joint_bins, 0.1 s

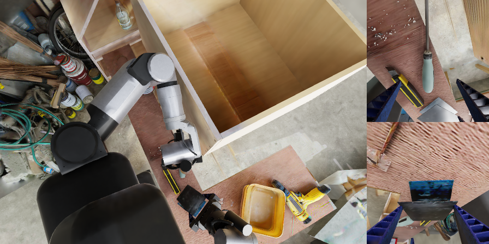R joints -23 -47 37 -119 -67 82 28, 202 -91 42, -16 36 -92, -91 -42 -1, 94. L joints 94 168 82 -128 68 64 -81, 220 98 64, 0 1 -100, 93 -37 0, 103. Camera 188 19 985, 13 26 -96, 90 -44 0

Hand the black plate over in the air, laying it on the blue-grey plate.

130 130 127 133 130 128 121 169 128 128 128 128 128 128 128 255
